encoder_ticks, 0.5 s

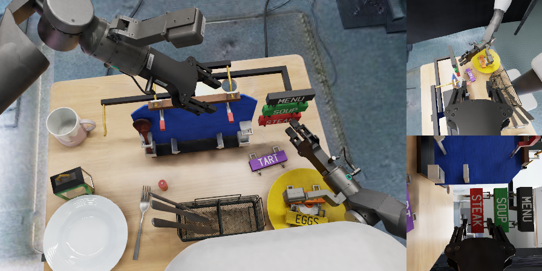R joints 13 66 -77 -97 -32 14 -53, 383 -223 130, 89 45 -1, 1 0 100, 41. L joints -96 45 93 -93 -63 19 -65, 370 -9 384, -24 -77 -60, -96 29 1, 43. Camera 96 43 912, 36 -5 -93, -13 -99 0
2191,2800,1177,948,1689,2211,1449,41,951,2556,3110,989,1328,2268,1310,43

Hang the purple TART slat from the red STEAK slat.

2196,2901,1172,874,1776,2084,1564,42,951,2556,3110,989,1328,2268,1310,44
